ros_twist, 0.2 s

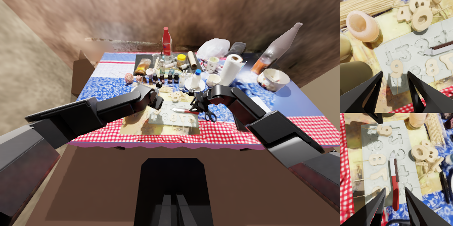R 530 -103 73, 13 53 -84, 97 -23 1, 42. L 545 108 75, 28 -13 -95, -44 -90 0, 54. Base. Camera 217 28 546, 50 0 -87, 0 -100 0

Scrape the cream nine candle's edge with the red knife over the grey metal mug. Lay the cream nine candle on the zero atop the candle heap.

right_twist: {linear: {x: 0.008, y: 0.001, z: -0.010}, angular: {x: 0.00, y: -0.05, z: 0.01}}
right_gripper: {position: 0.042}
left_twist: {linear: {x: 0.003, y: -0.007, z: -0.007}, angular: {x: -0.02, y: -0.03, z: 0.00}}
left_gripper: {position: 0.054}
cmd_vel: {linear: {x: 0.000, y: 0.000}, angular: {z: 0.00}}
